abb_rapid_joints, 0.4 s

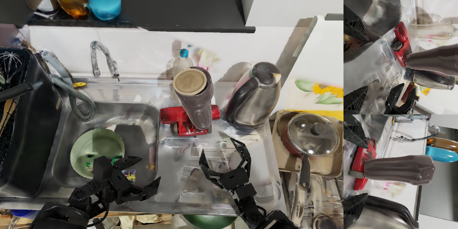R joints 20 -16 16 -89 4 -30 -17, 434 -179 98, 99 12 6, 11 -98 18, 95. L joints 4 29 -18 -109 19 29 -38, 401 28 63, 38 -83 -41, -83 -50 24, 95. Camera 160 30 820, 48 -11 -87, -23 -97 0
T_ROB_R: MoveAbsJ [20.3,-15.7,16.5,-89.4,4.1,-30.1,-17.1], vmax, fine, tool0;
T_ROB_R: g_MoveTo 94.6;
T_ROB_L: MoveAbsJ [4.3,29.1,-18.0,-109.3,19.4,28.7,-38.5], vmax, fine, tool0;
T_ROB_L: g_MoveTo 94.6;

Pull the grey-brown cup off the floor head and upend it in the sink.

T_ROB_R: MoveAbsJ [18.3,-17.2,19.4,-87.2,4.0,-31.5,-20.5], vmax, fine, tool0;
T_ROB_L: MoveAbsJ [3.8,28.5,-18.6,-107.7,19.1,27.2,-39.1], vmax, fine, tool0;
